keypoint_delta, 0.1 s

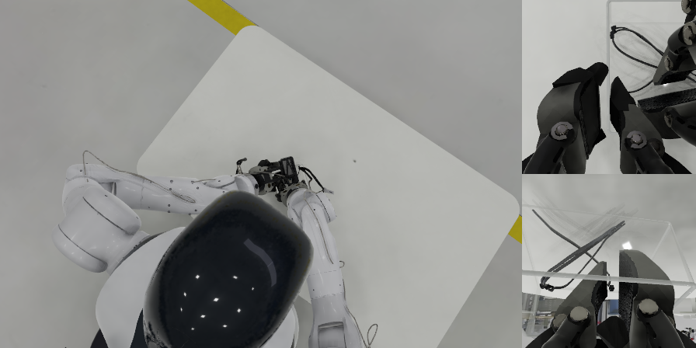R 69 1425 247, -20 87 44, -88 4 -47, 7. L 53 1385 281, 59 68 43, 28 33 -90, 1. Camera 1454, 0 98 19, 100 0 0

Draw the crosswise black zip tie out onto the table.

R507497508482499495494500494 L500500500499498504501501496
